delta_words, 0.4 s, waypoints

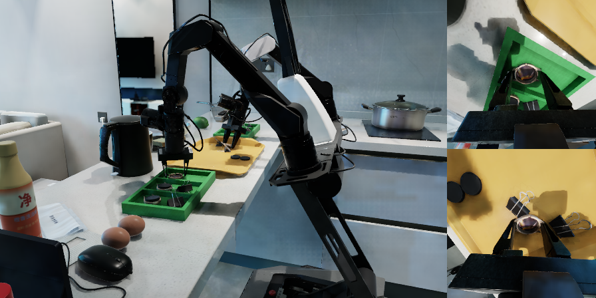R 24 368 1321, -30 89 -34, -66 6 75, 45. L -149 360 952, -5 99 16, 98 1 20, 51. Camera 389, 0 28 96, 100 0 0

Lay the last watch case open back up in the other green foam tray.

R right 1 up 32 away 1 close 12 L right 3 up 30 away 1 tipaway 0 close 1
